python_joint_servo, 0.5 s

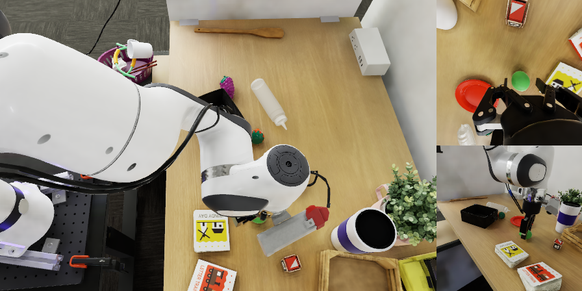R joints -10 31 6 -115 -4 146 -114, 600 -40 29, 0 1 -100, -93 -36 0, 78. Camera 474 -201 777, 5 44 -90, 100 -8 2
arm.servo_j([-0.174, 0.542, 0.106, -2.014, -0.065, 2.550, -1.998])
arm.gripper.move(0.078)

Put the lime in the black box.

arm.servo_j([-0.158, 0.552, 0.093, -2.004, -0.071, 2.556, -1.971])
arm.gripper.move(0.008)
